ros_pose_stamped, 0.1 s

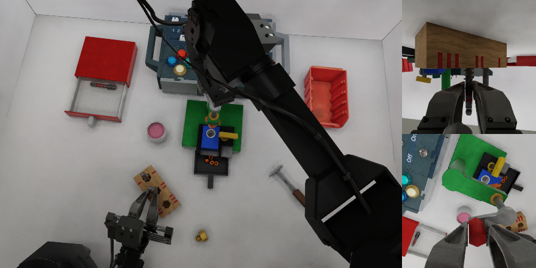R 409 20 267, -1 -1 -100, -91 -42 1, 18. L 211 129 70, 94 -14 -32, 15 99 -1, 10. Camera 154 16 774, 29 1 -96, 9 -100 1
right_pose: {position: {x: 0.4090, y: 0.0203, z: 0.2673}, orientation: {x: 0.844, y: -0.537, z: -0.002, w: 0.006}}
right_gripper: {position: 0.0176}
left_pose: {position: {x: 0.2113, y: 0.1288, z: 0.0696}, orientation: {x: 0.059, y: 0.812, z: -0.046, w: 0.579}}
left_gripper: {position: 0.0103}

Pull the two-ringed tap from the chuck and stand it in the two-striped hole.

right_pose: {position: {x: 0.4099, y: 0.0192, z: 0.2693}, orientation: {x: 0.845, y: -0.534, z: 0.000, w: 0.001}}
right_gripper: {position: 0.0000}
left_pose: {position: {x: 0.2133, y: 0.1218, z: 0.0670}, orientation: {x: 0.054, y: 0.811, z: -0.049, w: 0.580}}
left_gripper: {position: 0.0000}
